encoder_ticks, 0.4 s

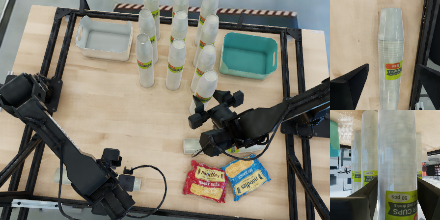R joints 26 96 60 -37 64 -108, 0 -98 165, 76 51 -41, -56 83 2, 46. L joints -42 122 101 -69 0 -41, -279 158 81, 0 0 -100, -100 3 0, 73. Camera -297 2 891, 31 1 -95, 9 -100 1
2343,3138,2731,1631,2780,817,46,1571,3431,3202,1260,2046,1583,73

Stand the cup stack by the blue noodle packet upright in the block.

2340,3136,2726,1646,2782,791,1,1569,3436,3205,1261,2049,1566,74
